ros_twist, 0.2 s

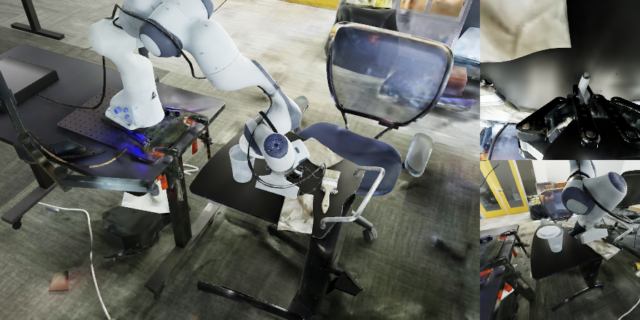R 558 46 19, -6 55 -83, -100 -9 2, 11. Camera 873 -951 1014, -33 67 -67, 90 45 0

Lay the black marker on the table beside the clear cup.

twist: {linear: {x: 0.003, y: -0.001, z: -0.002}, angular: {x: 0.01, y: 0.01, z: 0.00}}
gripper: {position: 0.000}
